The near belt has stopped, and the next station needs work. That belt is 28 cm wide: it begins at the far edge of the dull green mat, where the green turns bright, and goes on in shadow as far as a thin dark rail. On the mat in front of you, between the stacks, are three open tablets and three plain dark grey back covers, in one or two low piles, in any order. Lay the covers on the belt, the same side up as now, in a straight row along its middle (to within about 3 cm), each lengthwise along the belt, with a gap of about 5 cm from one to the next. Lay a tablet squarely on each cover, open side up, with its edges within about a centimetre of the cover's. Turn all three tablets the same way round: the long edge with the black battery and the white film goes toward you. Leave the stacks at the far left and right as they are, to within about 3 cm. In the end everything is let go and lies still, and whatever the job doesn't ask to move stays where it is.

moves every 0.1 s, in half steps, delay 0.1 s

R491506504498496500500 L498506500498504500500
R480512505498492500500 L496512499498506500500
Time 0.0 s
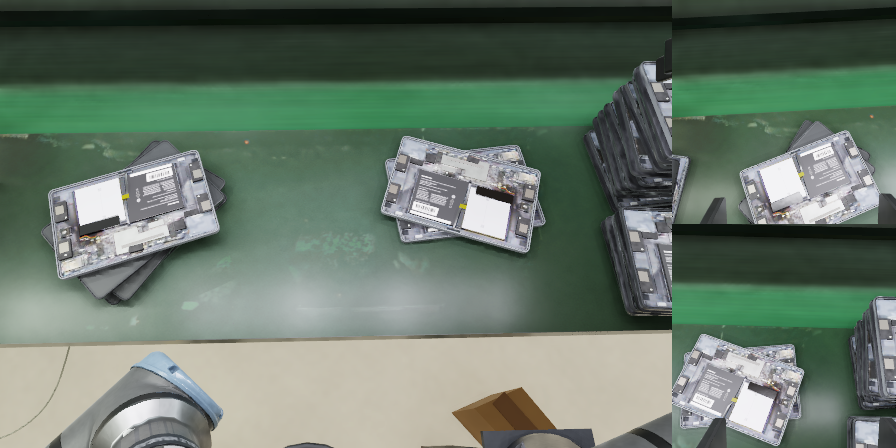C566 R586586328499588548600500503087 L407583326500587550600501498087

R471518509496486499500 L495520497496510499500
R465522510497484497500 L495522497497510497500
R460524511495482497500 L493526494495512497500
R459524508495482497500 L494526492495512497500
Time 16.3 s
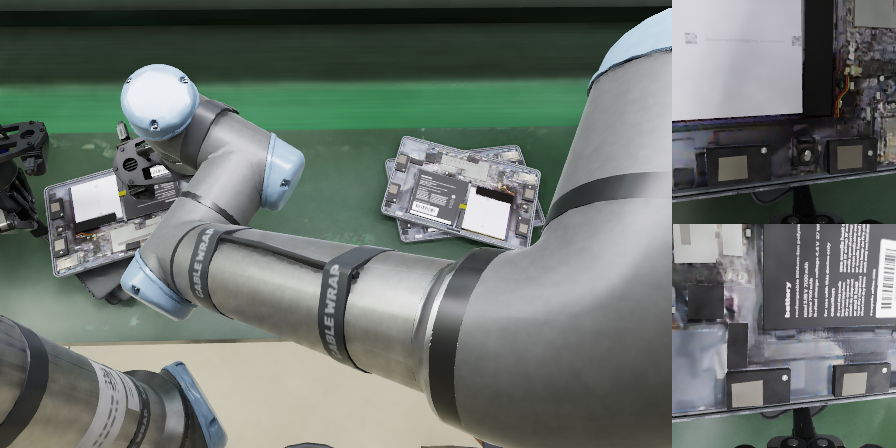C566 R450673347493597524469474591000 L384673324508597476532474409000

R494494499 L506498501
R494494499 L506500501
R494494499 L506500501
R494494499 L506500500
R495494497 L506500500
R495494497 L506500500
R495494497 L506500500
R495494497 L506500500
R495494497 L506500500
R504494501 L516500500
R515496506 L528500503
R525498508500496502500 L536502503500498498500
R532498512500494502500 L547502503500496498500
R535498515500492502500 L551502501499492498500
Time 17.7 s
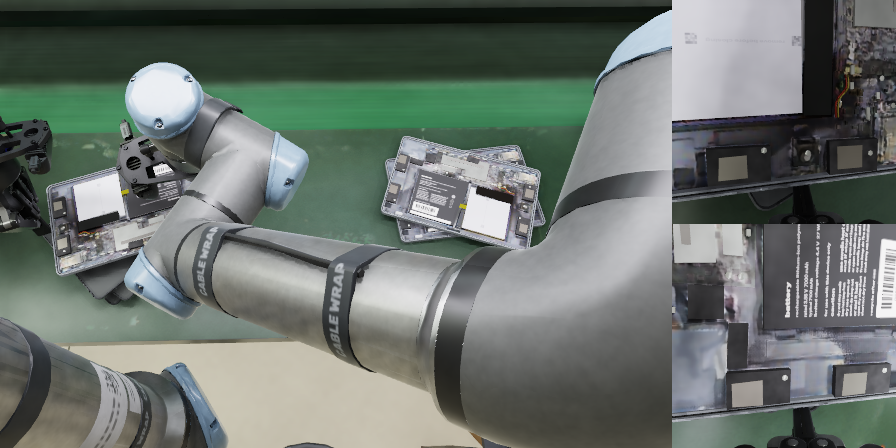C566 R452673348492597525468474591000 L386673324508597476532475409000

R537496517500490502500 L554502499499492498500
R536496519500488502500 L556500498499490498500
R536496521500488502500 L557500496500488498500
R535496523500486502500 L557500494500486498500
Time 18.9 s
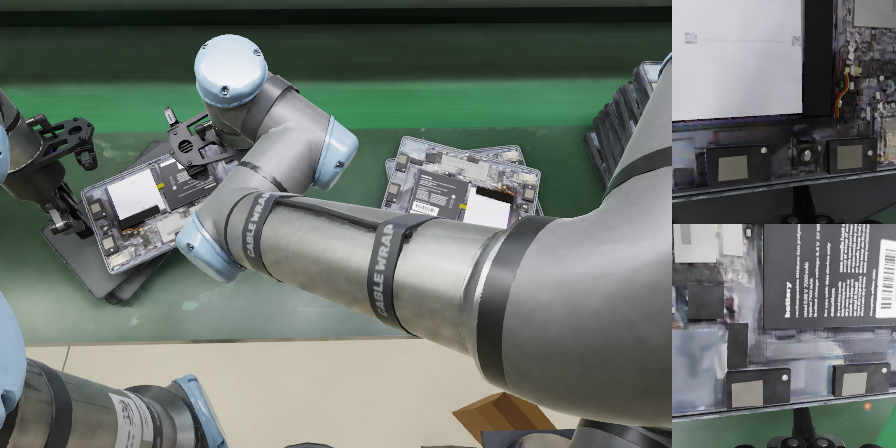C566 R464673357488597523453474585000 L403673323512597477547474415000

R523498524500480502500 L554500489500482498500
R523498524500480502500 L556500489500482498500
R521498524500480502500 L556500489500480498500
R521500524500480500500 L554500489500480498500
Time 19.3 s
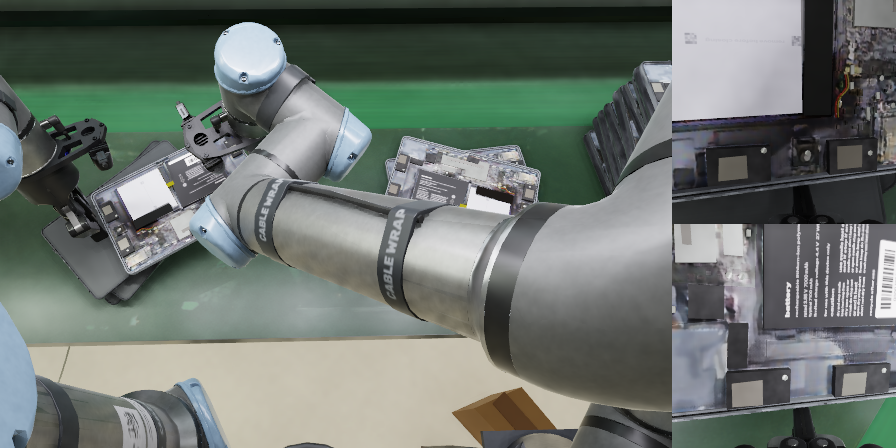C566 R468673360486597522447474581000 L409673322514597478553474419000

R518500525500480500500 L554500489500480498500
R516500525500480500500 L554500489500480500500
R515500524500480502500 L554500489500480500500
R515500524498480501500 L554500489500480500500
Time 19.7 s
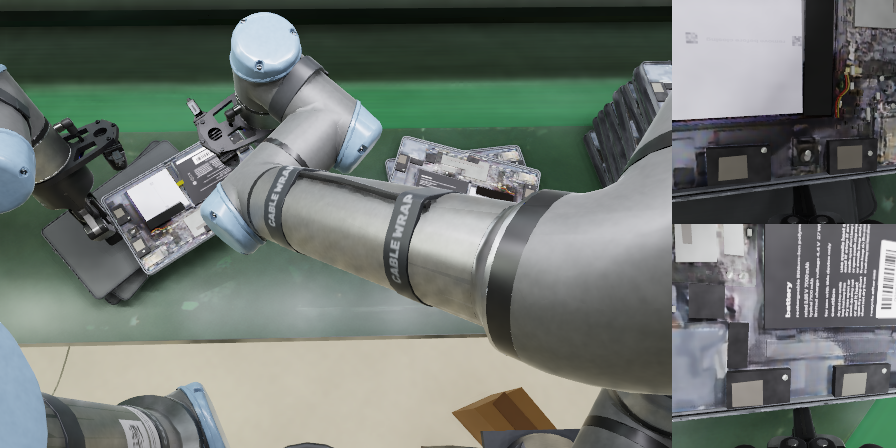C566 R470673363485597521441474577000 L415673321515597479559474423000

R513500524498480501500 L554500491500480498500
R513498524498478501500 L554500491500480498500
R513498524498478501500 L554500491500480498500
R511500521500478502500 L554500491502480499500
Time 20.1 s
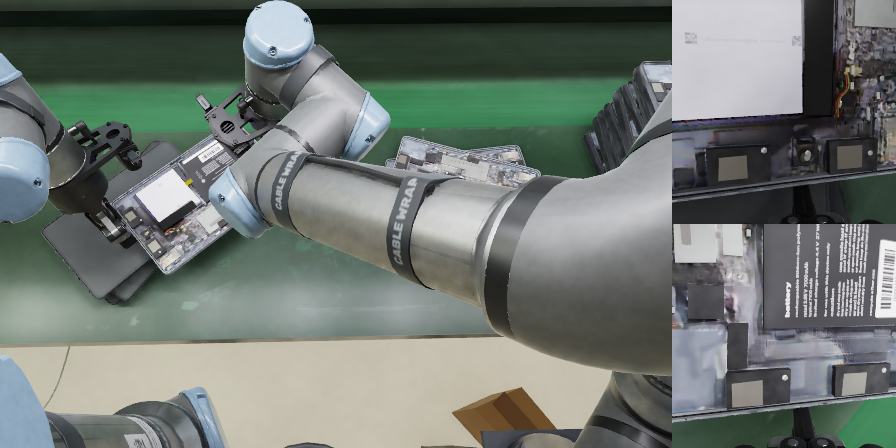C566 R472673367483597519434474571000 L421673319517597480566474429000

R511500521500478500500 L554500491502480499500
R509500521500478500500 L554500491502478499500
R509500521500478500500 L554498491500478498500
R507500520500478502500 L553498493500478498500
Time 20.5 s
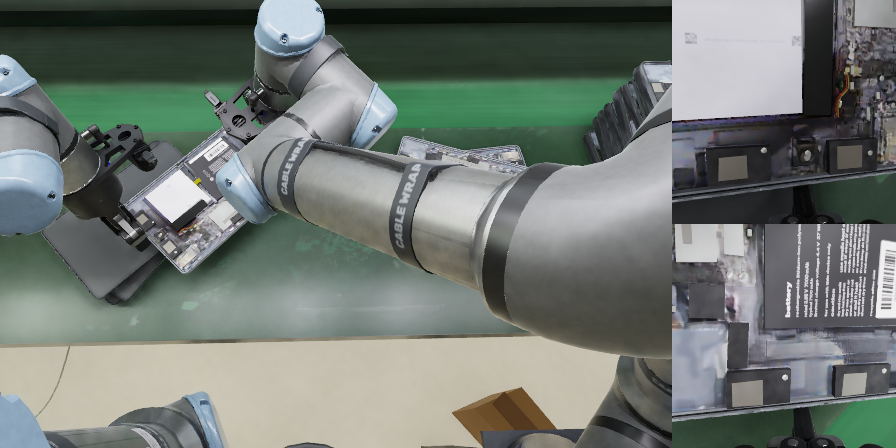C566 R474673370481597518428474565000 L427673318519597482572474435000

R507500520498478501500 L553498493500478498500
R505500520498478501500 L553498493500478500500
R506500518498480501500 L553500493502480500500
R506500518498480500500 L553500495502480500500
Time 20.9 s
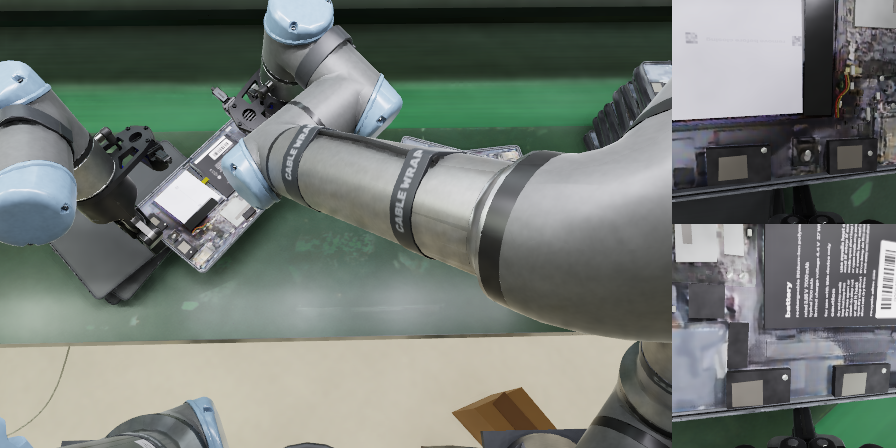C566 R475673373480597516423474558000 L433673317520597484577474442000

R506500518498478500500 L555500495502480499500
R504500516500478500500 L553498495502478499500
R504502516500478502500 L555498495500478498500
R502502515500478502500 L553498495500478498500
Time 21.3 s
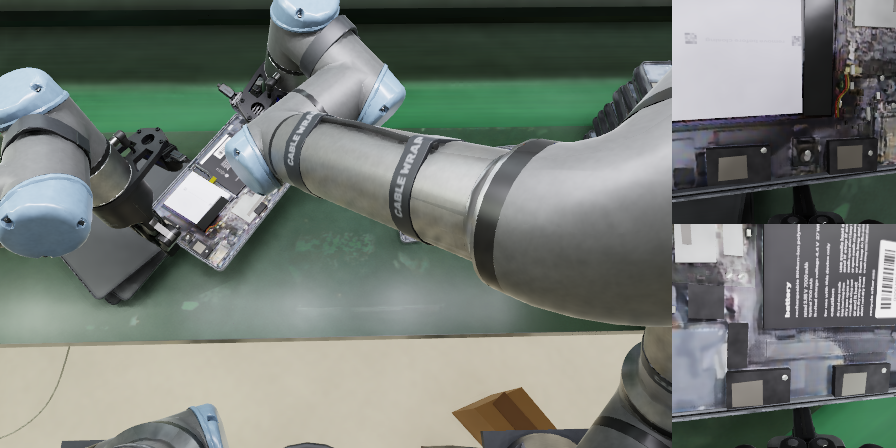C566 R476673375479597514418474551000 L439673316521597486582474449000

R502502515498478501500 L552498497500478498500
R501502513498478501500 L552498497502478499500
R501500513498478500500 L554498497502478499500
R501500513498478500500 L552498497502480500500
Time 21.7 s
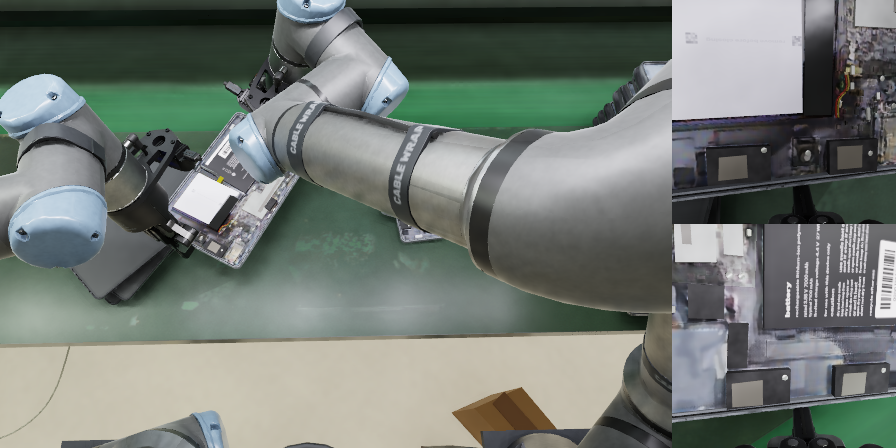C566 R476673378477597512414474544000 L445673315523597488586474456000

R501502513498478500500 L554498499502480500500
R500502510498478501500 L554498499502478500500
R500502510498478501500 L554498499502478499500
R500502510498478501500 L553498501502478499500
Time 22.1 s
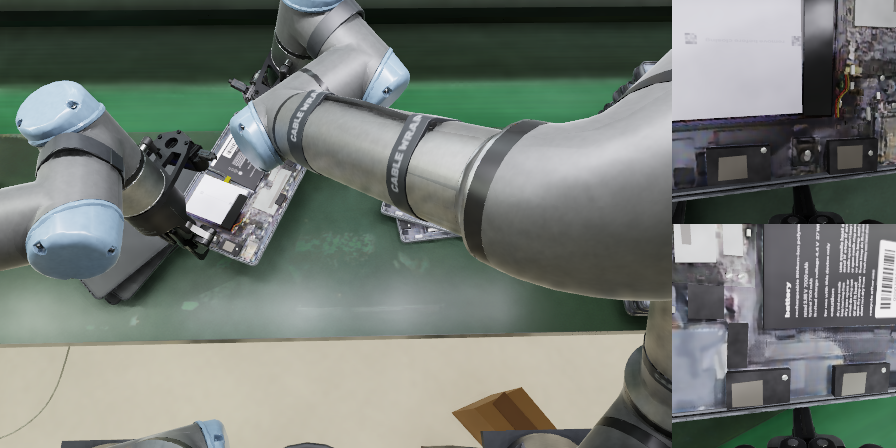C566 R477673380477597510410474536000 L451673315523597490590475464000

R500502510498478501500 L553498501502478499500
R498502508498478500500 L551498501500478498500
R498502508498478500500 L551498502500478498500
R498502508498478500500 L551498502500478498500
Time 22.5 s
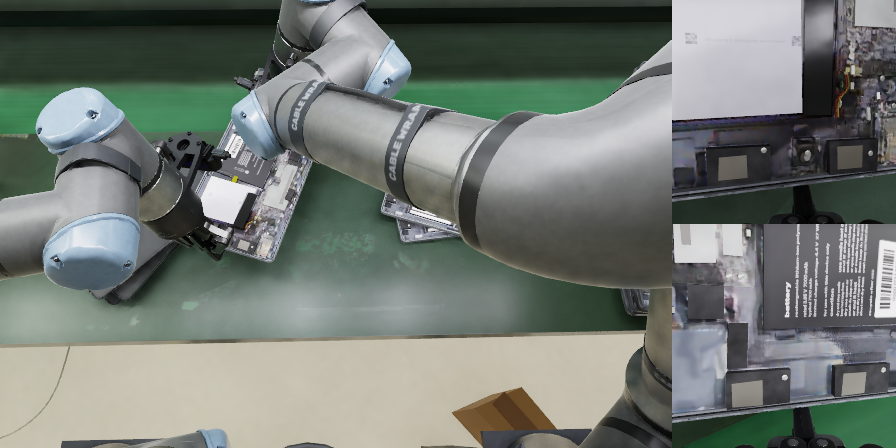C566 R477673381476597508408474528000 L457673315524597492593474472000

R499502506498478500500 L551498502502480499500
R497502505498478501500 L553498503502480499500
R497502505498478501500 L552498505502478500500
R497502505498478501500 L552498505502478500500
